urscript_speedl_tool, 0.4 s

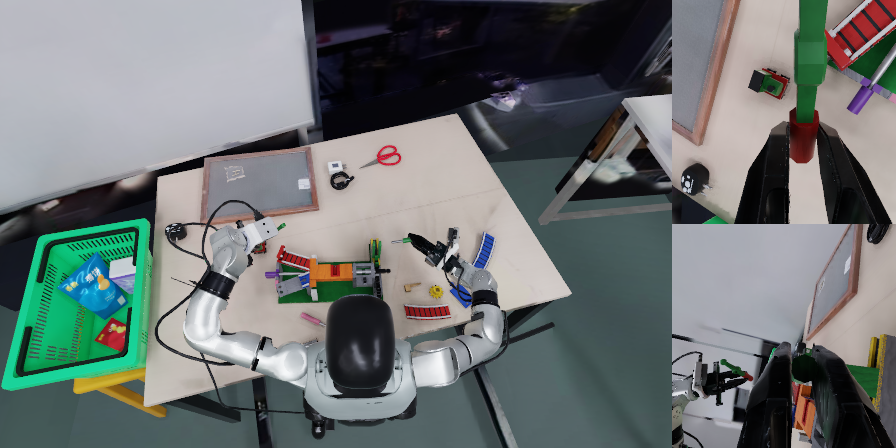R 184 950 515, -77 -3 64, 13 97 20, 13. L -228 887 468, 14 89 43, 49 31 -81, 15. Camera 1095, -2 86 51, 100 2 0

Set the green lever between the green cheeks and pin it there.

speedl(in_tool([-0.023, 0.069, 0.028, -0.07, 0.14, 0.42]), a=5) # right
rq_move(255) # right
speedl(in_tool([0.086, -0.028, -0.004, 0.23, -0.36, 1.16]), a=5) # left
rq_move(255) # left
